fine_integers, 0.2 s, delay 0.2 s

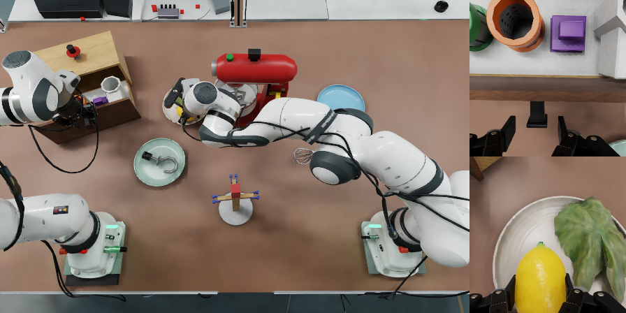R 480 226 36, 33 32 -89, 85 -50 14, 57. L 378 576 138, 0 0 -100, 35 -94 -1, 55. Camera -106 22 1058, 36 1 -93, 0 -100 -1
48028,22643,3631,-25313,-15057,-7034,5661,37790,57593,13812,-30867,-5565,6,5514

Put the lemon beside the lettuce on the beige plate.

47937,22584,3858,-25303,-15068,-7062,7381,42080,59182,13904,-30855,-5598,-18,5471
